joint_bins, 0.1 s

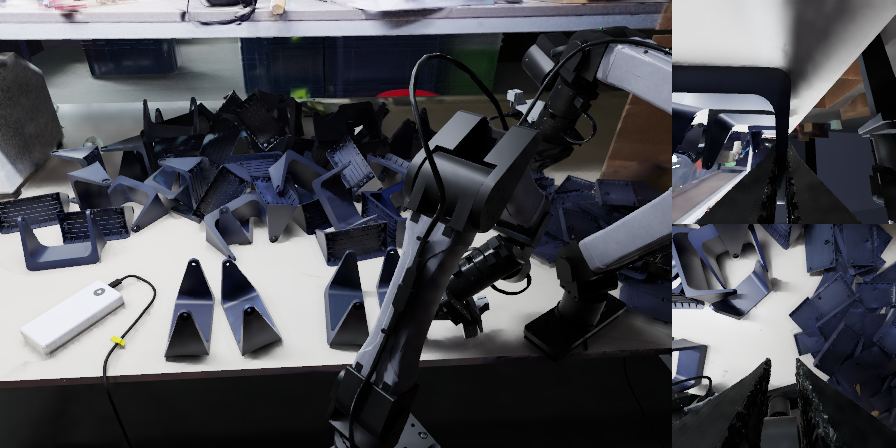R joints -14 58 64 -76 4 1, 192 -285 211, 31 -13 -94, -28 -96 5, 29. L joints -77 118 72 -83 -32 31, 140 36 61, 39 63 -67, -86 51 -3, 8. Camera -252 432 616, 69 -46 -57, -55 -83 0

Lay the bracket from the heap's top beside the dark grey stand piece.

128 128 128 128 128 128 76 128 128 128 128 128 128 0
